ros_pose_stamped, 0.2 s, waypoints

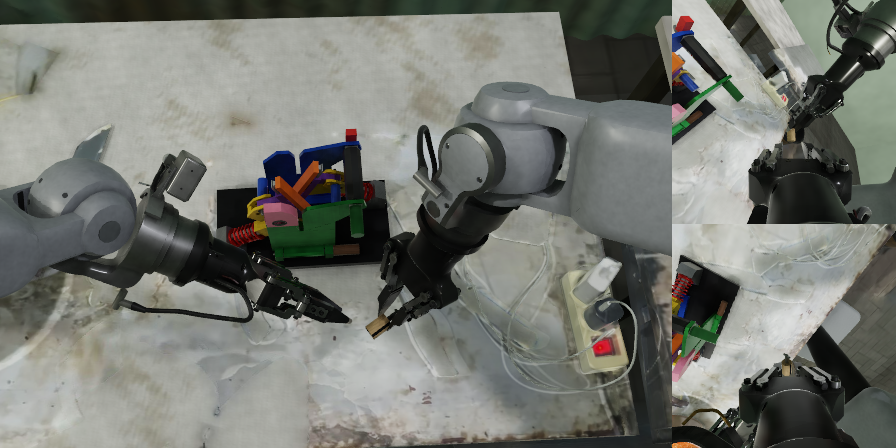R 301 -75 197, -29 32 -90, -84 -54 8, 16. L 306 -17 219, -26 -82 -51, -58 -29 76, 32. Camera 119 -7 996, 35 -2 -94, -5 -100 0
right_pose: {position: {x: 0.3009, y: -0.0748, z: 0.1971}, orientation: {x: -0.851, y: 0.477, z: 0.210, w: 0.069}}
right_gripper: {position: 0.0164}
left_pose: {position: {x: 0.3064, y: -0.0173, z: 0.2187}, orientation: {x: 0.803, y: -0.334, z: 0.044, w: 0.491}}
left_gripper: {position: 0.0322}

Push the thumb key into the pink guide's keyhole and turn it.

right_pose: {position: {x: 0.3008, y: -0.0750, z: 0.1972}, orientation: {x: -0.851, y: 0.476, z: 0.210, w: 0.069}}
right_gripper: {position: 0.0000}
left_pose: {position: {x: 0.2989, y: -0.0307, z: 0.2083}, orientation: {x: 0.801, y: -0.339, z: 0.045, w: 0.492}}
left_gripper: {position: 0.0328}
